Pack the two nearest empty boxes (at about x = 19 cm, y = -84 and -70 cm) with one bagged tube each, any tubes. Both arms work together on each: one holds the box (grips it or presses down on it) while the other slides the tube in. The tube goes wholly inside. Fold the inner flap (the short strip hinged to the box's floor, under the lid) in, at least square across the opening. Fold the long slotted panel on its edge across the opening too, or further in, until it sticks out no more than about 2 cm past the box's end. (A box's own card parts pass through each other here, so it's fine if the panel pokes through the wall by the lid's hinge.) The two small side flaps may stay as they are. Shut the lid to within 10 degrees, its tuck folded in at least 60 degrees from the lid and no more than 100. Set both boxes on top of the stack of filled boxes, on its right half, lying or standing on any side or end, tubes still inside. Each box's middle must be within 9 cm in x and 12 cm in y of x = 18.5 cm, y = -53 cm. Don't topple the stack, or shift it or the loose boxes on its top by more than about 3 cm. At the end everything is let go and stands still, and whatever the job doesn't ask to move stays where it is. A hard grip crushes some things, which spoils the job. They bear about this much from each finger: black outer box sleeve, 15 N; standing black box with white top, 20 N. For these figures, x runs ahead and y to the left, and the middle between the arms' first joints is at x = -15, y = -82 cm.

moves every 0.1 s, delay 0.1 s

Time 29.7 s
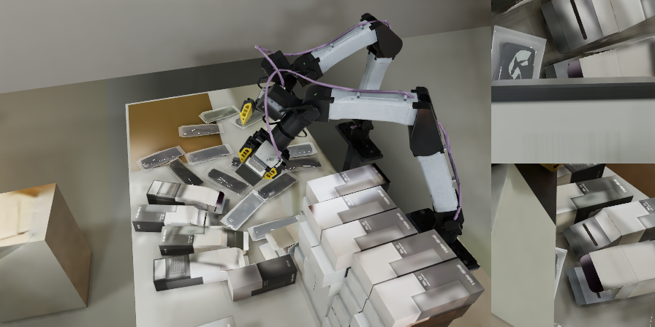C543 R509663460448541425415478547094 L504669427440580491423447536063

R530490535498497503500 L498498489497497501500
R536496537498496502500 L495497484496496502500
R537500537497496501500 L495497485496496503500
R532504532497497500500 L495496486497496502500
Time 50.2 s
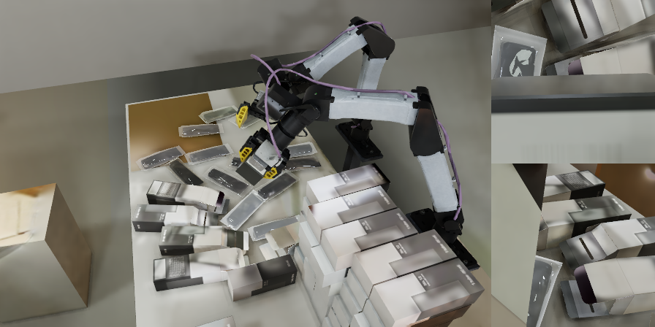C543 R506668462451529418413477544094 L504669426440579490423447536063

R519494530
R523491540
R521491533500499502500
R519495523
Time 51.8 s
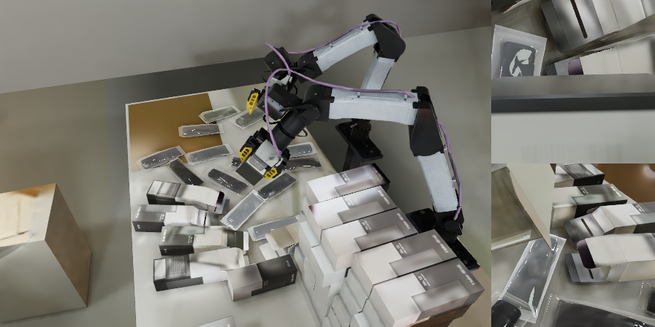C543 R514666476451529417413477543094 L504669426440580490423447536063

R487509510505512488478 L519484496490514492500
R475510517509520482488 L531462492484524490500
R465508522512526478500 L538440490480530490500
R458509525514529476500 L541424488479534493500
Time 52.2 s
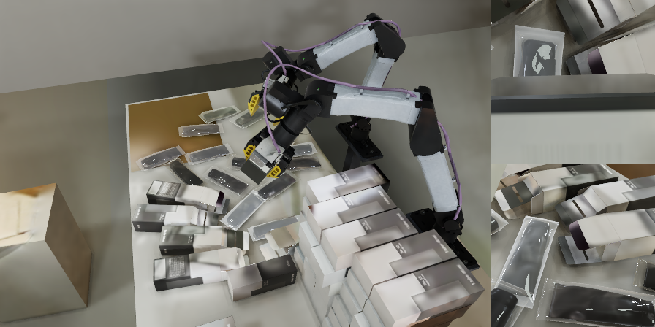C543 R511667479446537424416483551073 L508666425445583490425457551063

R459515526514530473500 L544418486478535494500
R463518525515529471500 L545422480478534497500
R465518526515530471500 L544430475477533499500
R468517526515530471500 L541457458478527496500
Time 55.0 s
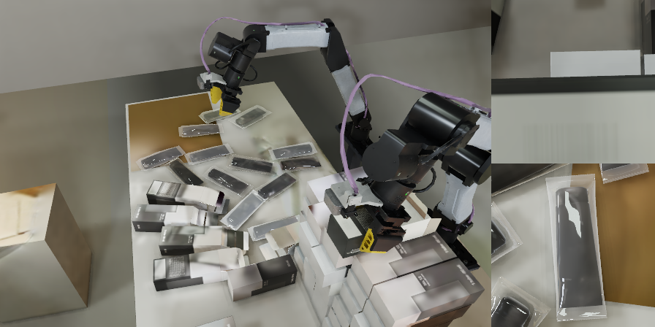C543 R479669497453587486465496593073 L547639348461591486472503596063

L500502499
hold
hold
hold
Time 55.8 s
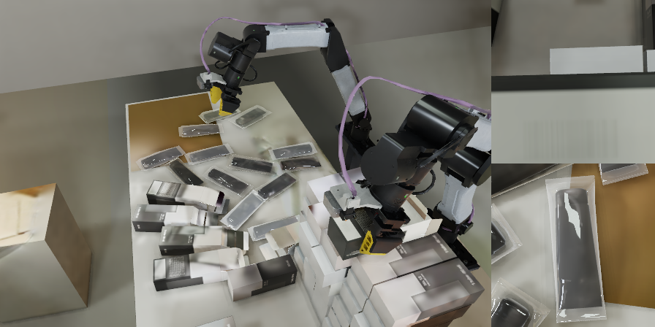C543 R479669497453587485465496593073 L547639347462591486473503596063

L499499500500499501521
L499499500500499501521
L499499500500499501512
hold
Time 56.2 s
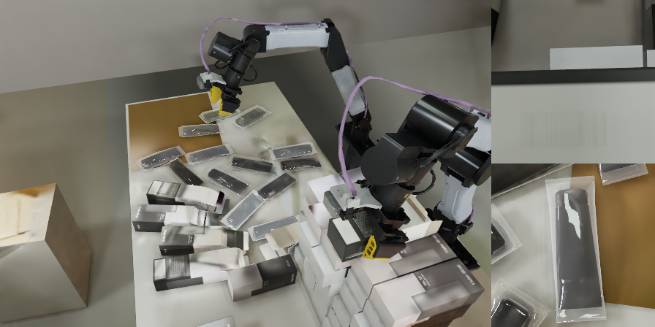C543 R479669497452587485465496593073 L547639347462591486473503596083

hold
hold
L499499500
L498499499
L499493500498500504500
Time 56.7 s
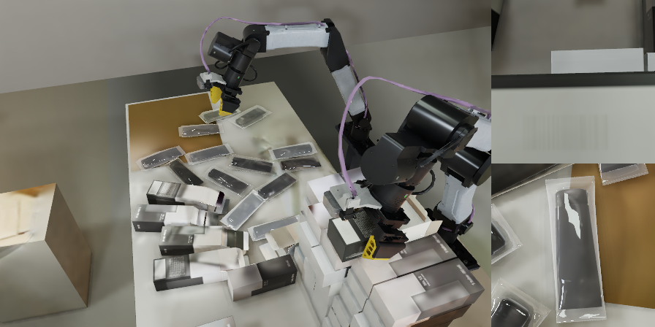C543 R479669497452587485465496593073 L547639347462591486472503596083

L500487500496500507500
L505477502494500510500
L509463503493500513500
L511447508491499517500
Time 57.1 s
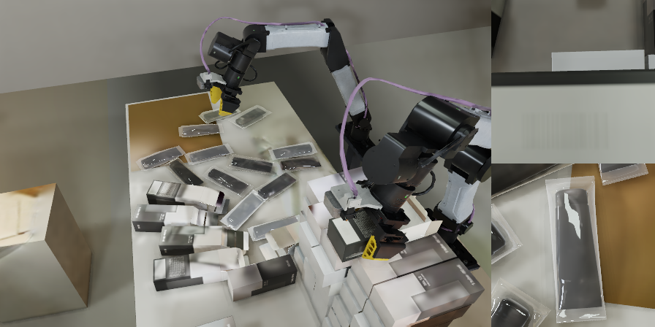C543 R479669497452587485465496593073 L547638347459590484472504596083

L511440513491498518500
L511454536494498516500
L513470556498498513500
L516488574502498509500
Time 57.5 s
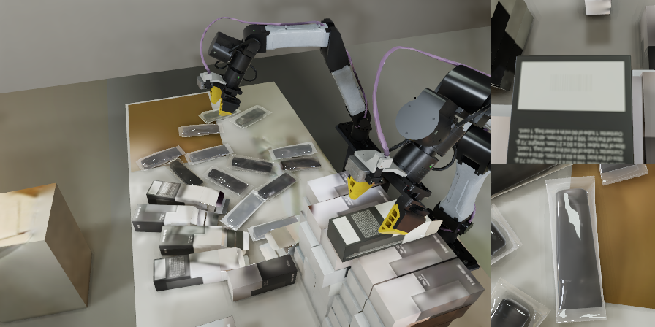C543 R479668497453587485465496593073 L551625353447581477469506595083

L515492573503497509500
L512497566502494507500
L511501563501492505500
L509509561499491502500
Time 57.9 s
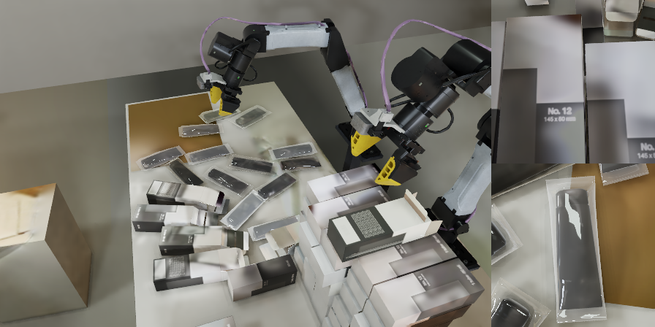C543 R479668497453587485465496593073 L557624380441579483473501596083

L509514560498491499500
L507520557496490496500
L505524556495490494500
L502537552494490492500
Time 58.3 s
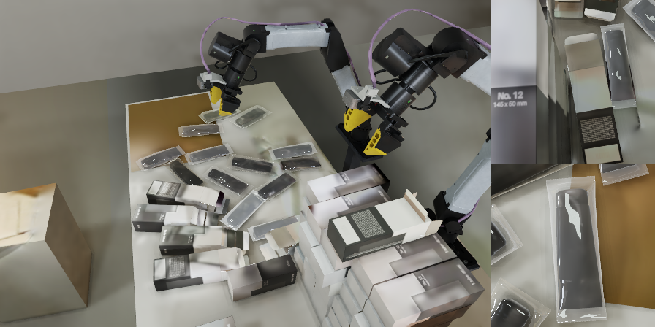C543 R479668497453587485465496593073 L560629406442580484475501597083

L500547550493491492500
L500558533493492494500
L499563519494492497500
L498567501495492500500
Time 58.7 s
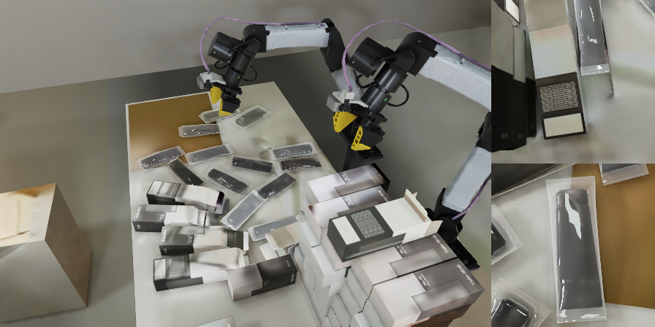C543 R479668497453587485465496593073 L561646423453585478474511596083

L496563492496493504500
L498559488497494506500
L497557486497495507500
L498547486496496505500
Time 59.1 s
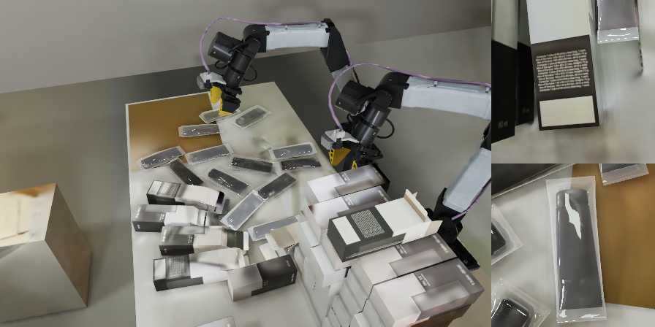C543 R479668497453587485465496593073 L564673421461587470470519593083

L500538485495496503500
L496517490497497504500
L495504493497498504500
L495497495497499504500
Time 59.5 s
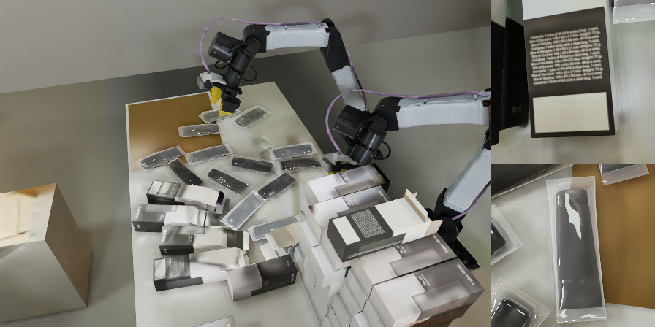C543 R479668497453587485465496593073 L565686418462586467467520592083

L498496495497499502500
L500497494496499501500
L501497493496499500500
L501497494496499500500
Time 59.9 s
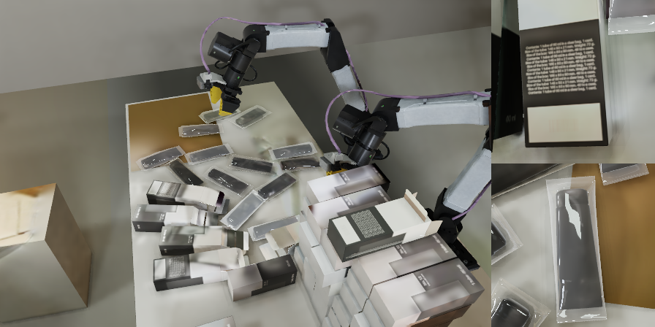C543 R479669497453587485465496593073 L564685418459585467466519592083

L502498495
L501499497
L501499498
hold
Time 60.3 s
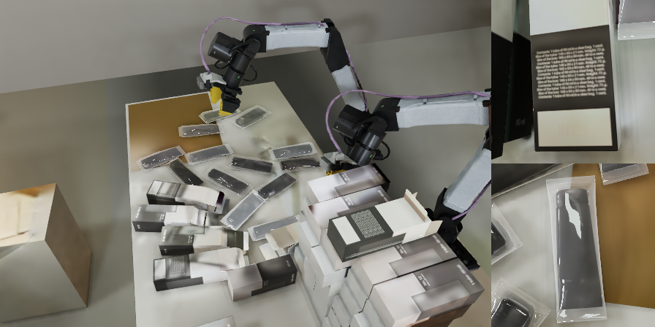C543 R479669497453587485465496593073 L564685417459584465465521591083

hold
hold
hold
hold
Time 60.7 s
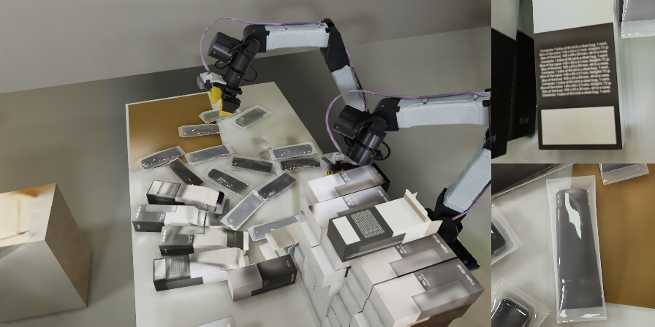C543 R479669497453587485465496593073 L564685417460584464466522591083

R493505500499498506500 L493509499502500503500
R486511499497497513500 L488518497502500505500
R486529502495496517500 L487527494502500505500
R484539505494495522500 L487531493501500504500
R485546507494495522500 L487532492501500504500
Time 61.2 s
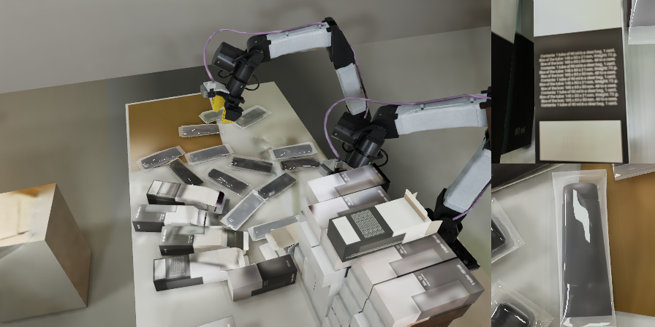C543 R481679496450584482462497592073 L563690414459584464463520590083

R484547510494496522500 L488534492501500504500
R482539507496497519500 L492530495500501503500
R483533505497498515500 L495526499
R482530503498499512500 L498523499
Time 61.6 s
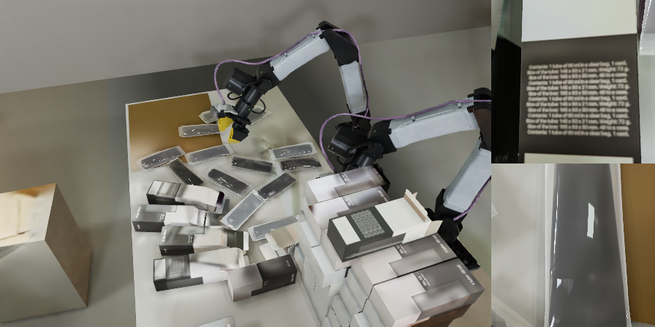C543 R484699498442578476460498591073 L560699411457583464460518590083

R486539503499499506500 L499520499499502499500
R492540504 L500518499
R495533504 L500518499
R495524504 L501518499
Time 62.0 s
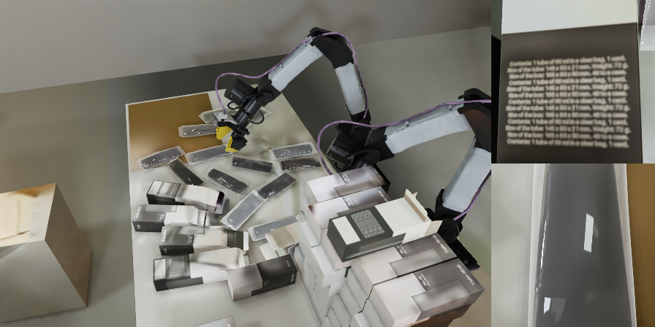C543 R482709498438575475459497591073 L560704411456583464461518590083

R495521504500501501500 L501517499
R496521504 L502517499
R499523504 L504517498499500499500
R500520504 L503514500499497498500
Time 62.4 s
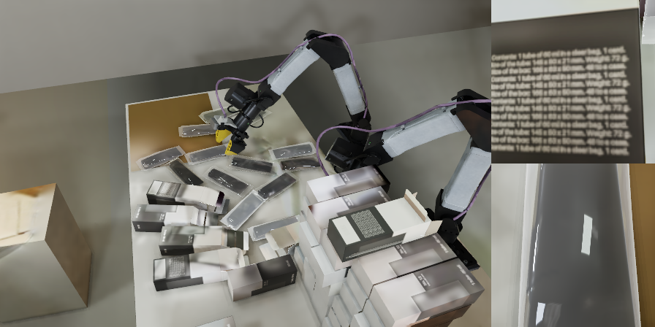C543 R481711498437573475459496591073 L560708411456582464461519590083

R500517504 L503511502499495498500
R499515504 L502508504499493498500
R499514504 L501505506499492499500
R500515504500501497500 L497503511500491499500
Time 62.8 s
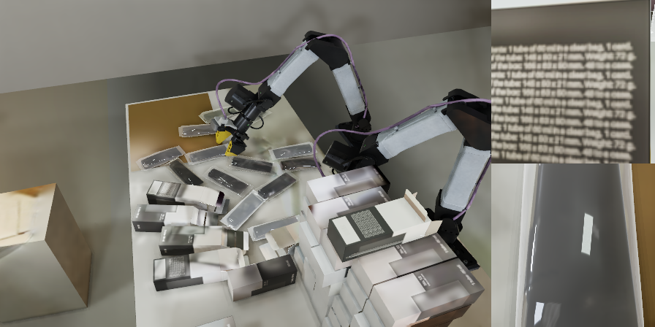C543 R481713498437573475459495591073 L560710411459583461456519588083

R501513504500501497500 L493501516500490500500
R500508503 L494501513500493500500
R500503501 L499502507500496500500
L505503502
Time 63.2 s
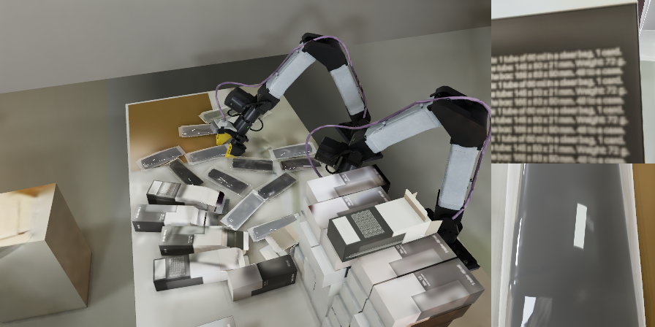C543 R481716499438574475459496591073 L557710415462583458449519584083

L505503501
L504503501
L504503502
L503503502
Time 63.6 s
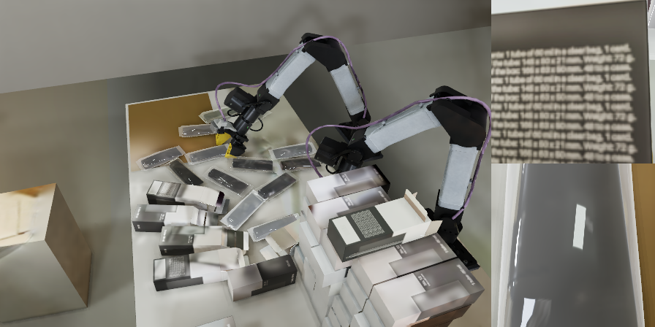C543 R481716499437574475459496591073 L557710415463583458447518583083

L503503501
R501501501 L502503499
L502502499
L502502499
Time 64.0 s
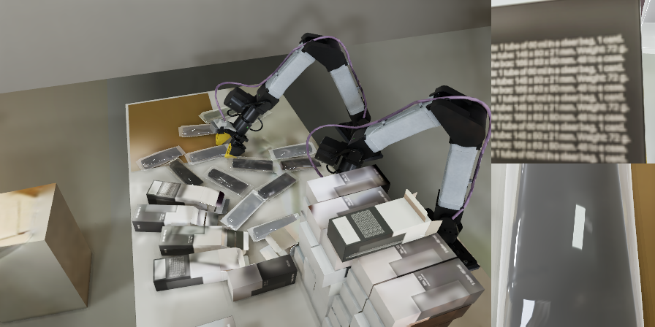C543 R480716499438574475459496591073 L557710416463583458448519583083

L502501499
L502501499
hold
hold
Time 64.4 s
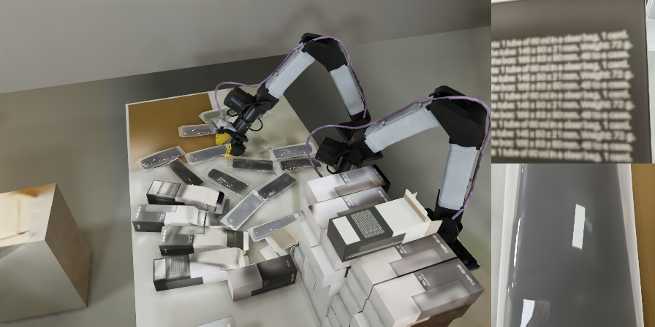C543 R480716499438574475459496591073 L558711415463583458448519583083

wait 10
L496501502504501503500
L492503504508502505500
L490504502513503508500
L487502502518504512500
L489499499517502512500
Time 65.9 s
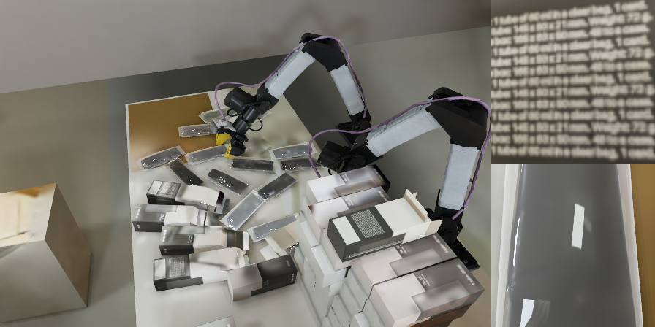C543 R480716499438574475459496591073 L559714414462584461449516584083

L491499499514502509500
L490497504510502507500
L491496503507501505500
L492495503505501504500
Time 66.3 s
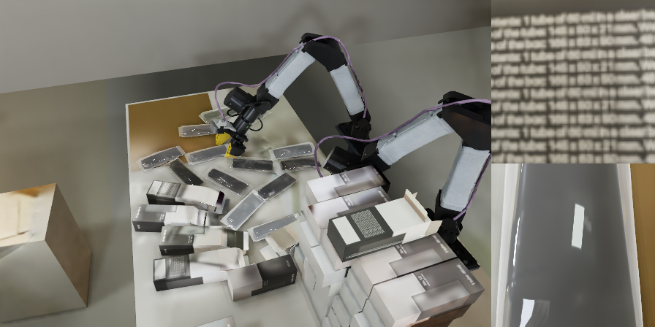C543 R480716499438574475459496591073 L559715413456585469449505586083

L492495503505501503500
L493495503505501503500
L493495503505500503500
L494495503504500503500
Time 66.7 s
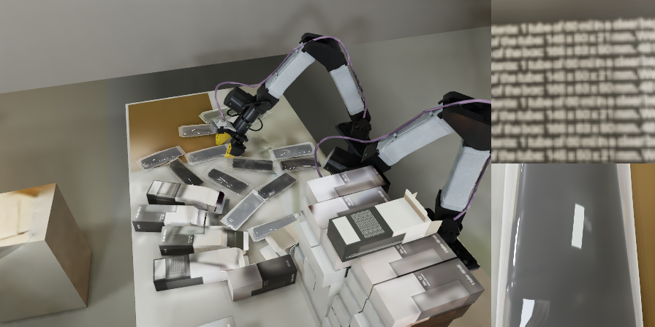C543 R480716499438574475459496591073 L558715413456585471449503586083

L496496503502500502500
L497498502
L498499501
L498499501
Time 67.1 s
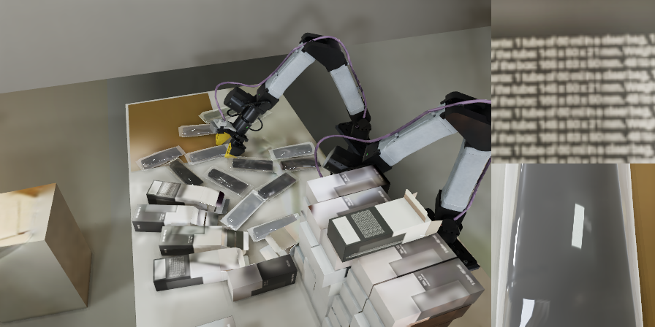C543 R480716499438574475459496591073 L557714413454585473449500586083

hold
hold
hold
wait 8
R501501500500500500471 L501500499500500500495
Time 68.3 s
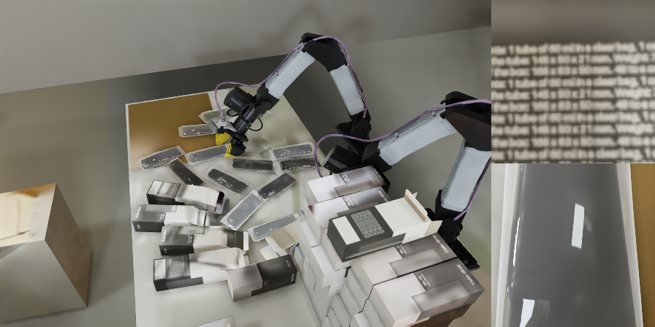C543 R480716499438574475459496591073 L557714413454585473449499586083

R501501500500500500471 L501500499500500500495
R501500498500499500485 L501501499500500500494
R502501496499499500493 L501501499500500500494
R502501496499499500493 L501500499500500500494
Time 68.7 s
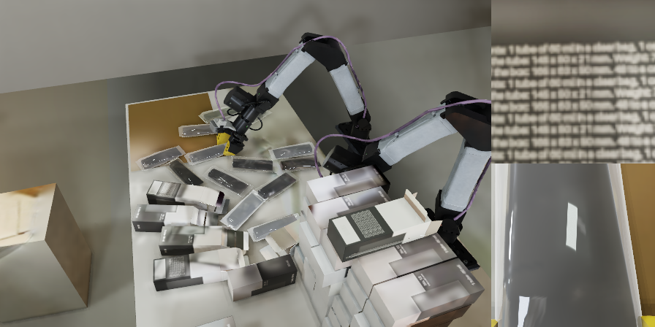C543 R480716500438574476460496592051 L557714413454585473449499586076

R502501497499499500493 L501500499500500500494
R501501498 L501500499500500500494
R502501497 L501500499500500500494
R501501497 L501501499500500500494
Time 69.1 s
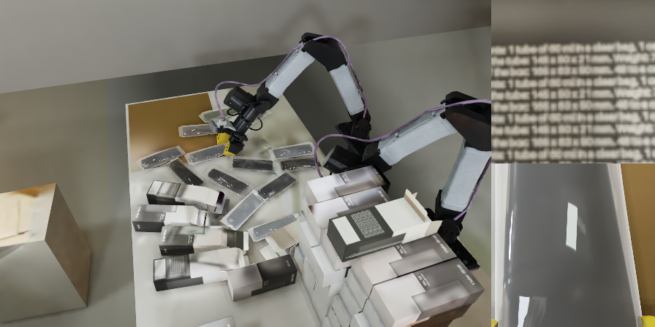C543 R480716500437574476460496592050 L557714413454585473449499586067

R501500498 L501501499500500500494
R501500498 L501500499500500500495
R501501498 L501501500
R501500498
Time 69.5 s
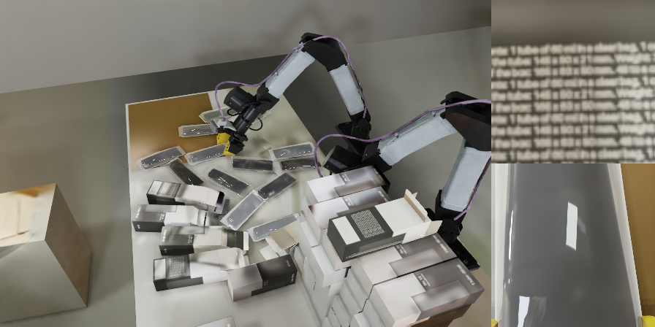C543 R480716500437574476460496592050 L557714413454585473449499586063

R501501498
R501501498 L501501500500500499507
R501500498
R501500498
R501500498
R501501498
R501500498
R501501498
R501500498
R501500498
R501500498
R501500498
R501501498
R503497499500499498490 L503495500499500499500
R504494499 L505491499499500497500
R503485499500500498504 L504478503499499497500
R503476499 L501465507499499497500
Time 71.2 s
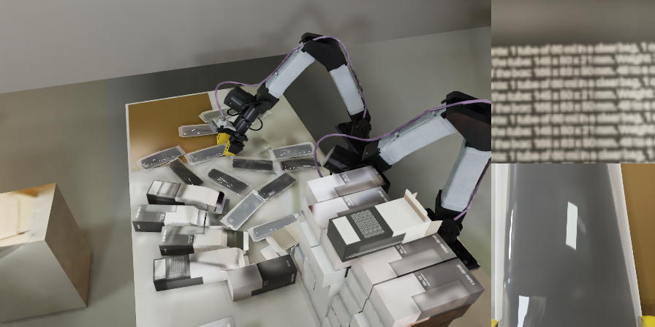C543 R481716500438574475460497591050 L558713413456585472449502586063

R502467500 L487452523500501500500
R498459501502499501490 L475445536501504501500
R494450502503498505490 L467447542503515502500
R490441502503496510504 L465455539504523502500
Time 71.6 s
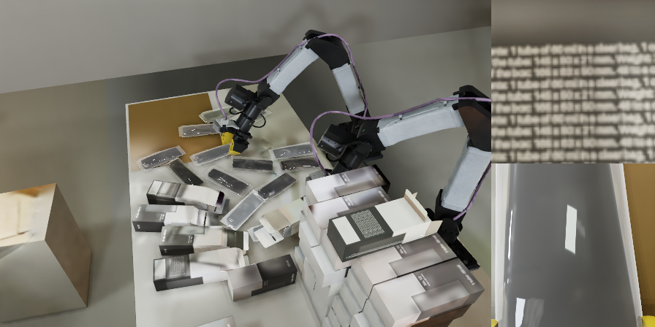C543 R486714499446580474459502591050 L551697421454585475452499587063

R488432503504493515500 L471471528504532500500
R486424504504491519500 L473479524505538500500
R487421506505488523500 L472482519506540501500
R491421507505486525500 L470479521508541503500
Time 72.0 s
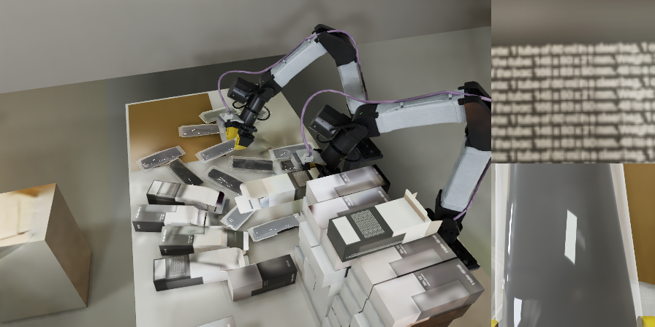C543 R490707498449581471453502588050 L543688427451587493476495597063

R495424509506485525500 L467474525510543505500
R501428510506484524500 L467474526510543506500
R505434509507483523500 L468474525510543506500
R508436508507483522500 L472476524509543506500
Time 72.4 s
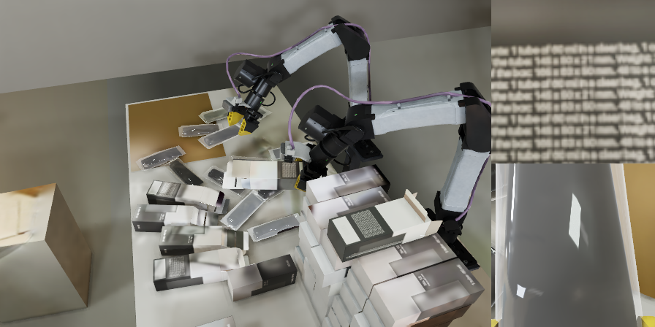C543 R493692500444575465442494581050 L534682430452586517511486598063

R509437508507483522500 L473476522508543508500
R510436508506483522500 L475477520506543511500
R511436508506483522500 L478479519504542515500
R512436507506483522500 L479481517502541519500
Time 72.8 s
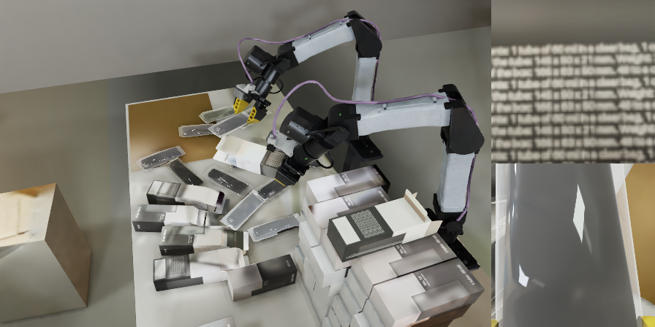C543 R499681502442570459431486571050 L524676432459582539546482587063

R512434506507482523500 L483483516500539523500
R511431506507482524500 L484484514499537526500
R510429507507482525500 L486485513498536528500
R512429507507482525500 L483484513498536529500
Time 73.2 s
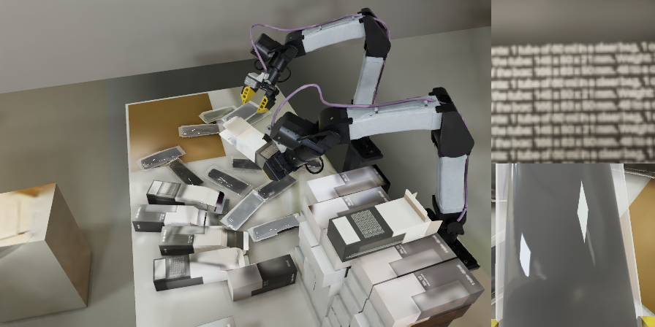C543 R506671503443567452423478560050 L521674433462577551574492567063

R514431505506482525500 L484484516499537530500
R516431503506482524500 L486483519499539530500
R517431503506481524500 L490484521500540530500
R518431502506481525500 L492483522500541530500
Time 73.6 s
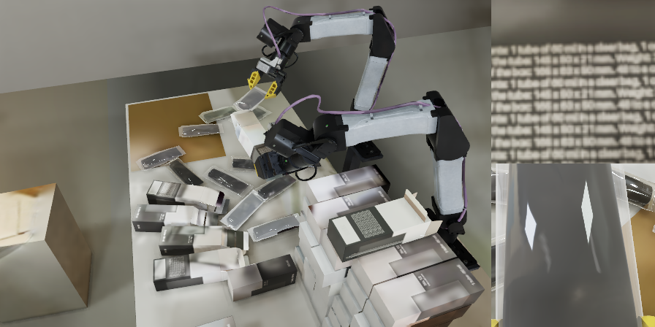C543 R511659506444562446418468548050 L516673431461572557589513544063

R520433501506481524500 L494484522500541529500
R523437500506481523500 L495485520500540528500
R524438502506482522500 L494486516500537527500
R524441504506483521500 L494488511500535526500
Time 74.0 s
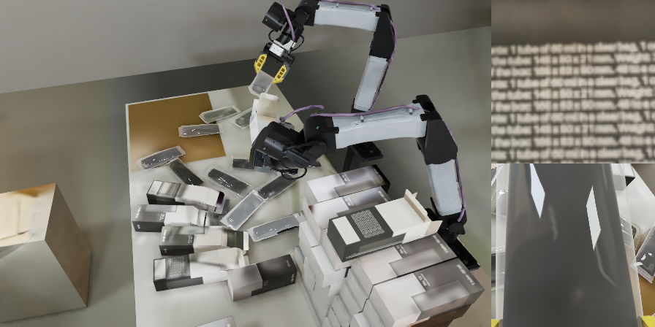C543 R516645507445556438417454533050 L513670435467565569592537510063

R517451504506487519500 L493490508501527521500
R511460505505490516500 L493491508502521517500
R507472503504494512500 L497493508503514511500
R504478502504496510500 L500494508504510507500
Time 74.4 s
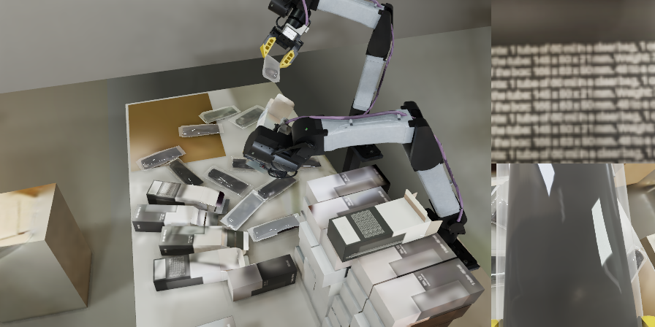C543 R520634509445552434420444522050 L509668435472561574584554488063

R503482501503497509500 L501495507504507504500
R501482501503498509500 L500495507504505502500
R499482502503499510500 L499495507505504502500
R499482502503500510500 L499496506505503501500
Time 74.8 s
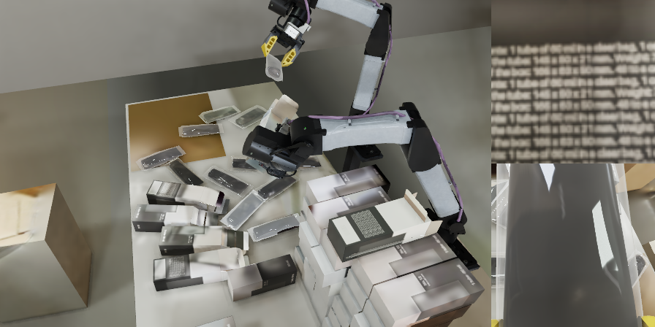C543 R521633509447552433420443519050 L510667436473560575581556483063

R499484502503500509500 L499497506504502501500
R500486501503500508500 L498498504503501501500
R501489500502500506500 L498498502
R501493499501500504500 L498499501
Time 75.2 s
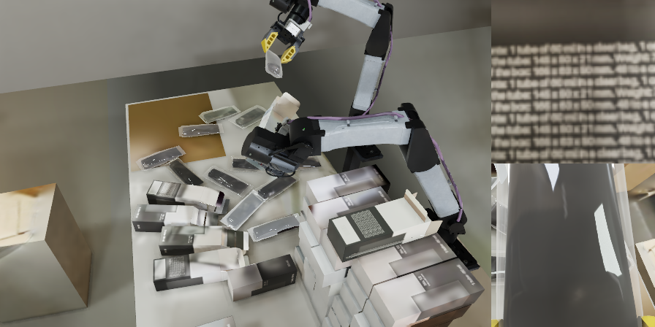C543 R521630509444550434423438518050 L510667437475558578580557484063

R500497500
hold
R499502501
R499502501
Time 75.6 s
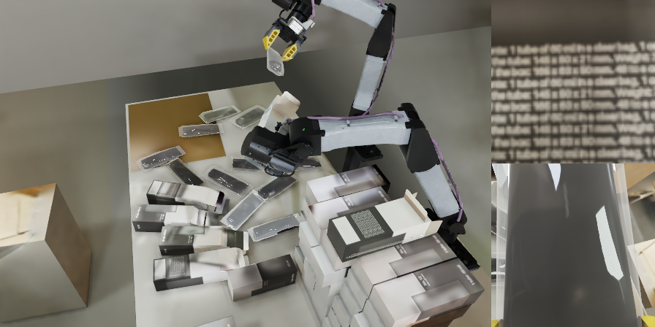C543 R521628509443549434425436518050 L509666437474556578579559484063

R499502500 L501502500
R499502500 L501502500
R499502500 L501502500
R499502500 L501502500
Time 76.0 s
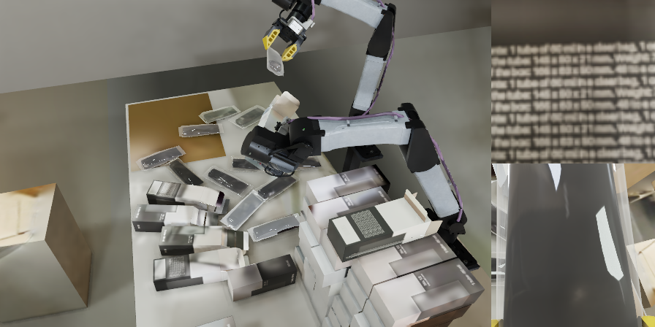C543 R521628509443549434425436518050 L509666437474556578580558484063

R500502500 L501502500
R500502500 L501502500
R500502500
R500502500
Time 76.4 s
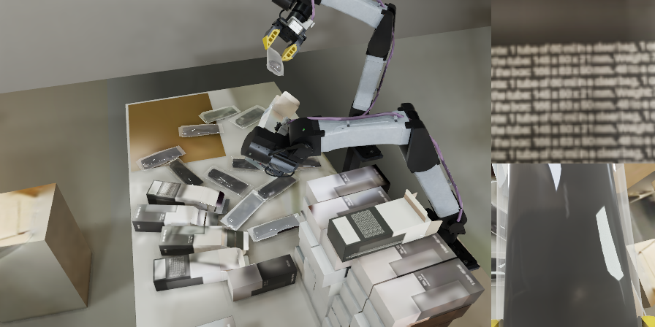C543 R521628509443549434425436518050 L509666437474557578580558484063

R500502500
R500502500
R500502500
R512503508509508495500
R524504516518515492500
R533499520524519493500
R539492519527520496500
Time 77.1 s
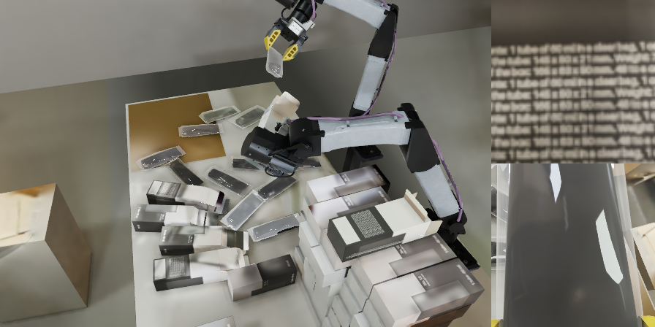C543 R524629511440555442424437518050 L509667437475557578580558484063

R534503514521515498500
R526516510515511499500
R520530508510508497500
R515534508509507497500
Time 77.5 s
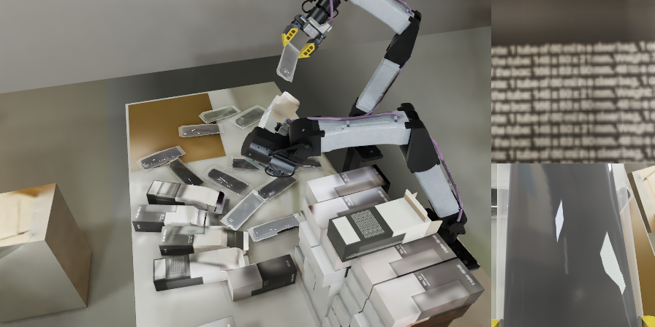C543 R536629513435565461425436517050 L509667437475557578580558484063

R510524504509507499500
R507514500509506501500
R504506496508506503500
R503506496508506503500
